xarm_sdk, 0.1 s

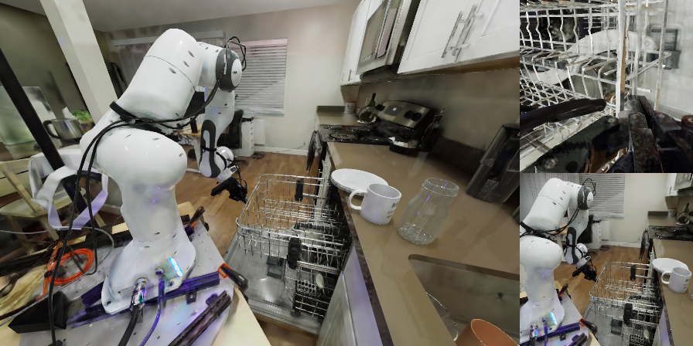R 398 228 -193, 41 -48 -78, -48 61 -63, 0. Camera 28 -415 357, 52 72 -45, 81 -59 0
arm.set_servo_cartesian([397.7, 228.3, -192.5, -141.1, 1.0, -141.1])
arm.set_gripper_position(0)

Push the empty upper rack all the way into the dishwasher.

arm.set_servo_cartesian([432.2, 178.0, -187.6, -140.6, 0.1, -141.0])
